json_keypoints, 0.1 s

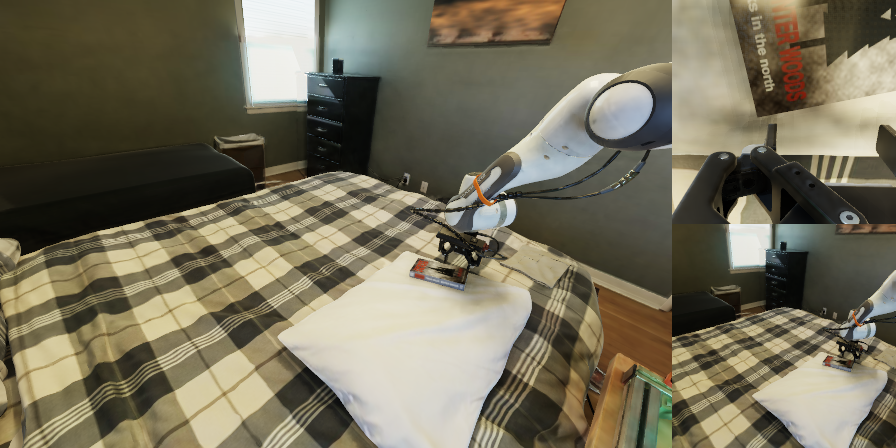R 529 -330 119, -6 -5 -100, 99 16 -7, 74. Camera 263 485 710, 64 -57 -52, -64 -77 5
{"arm": {"points": [536.2, -324.8, 238.4, 482.1, -337.7, 122.1, 575.0, -323.1, 115.5]}}

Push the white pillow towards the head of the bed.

{"arm": {"points": [536.7, -368.6, 241.8, 485.7, -379.9, 125.5, 570.8, -367.1, 118.9]}}
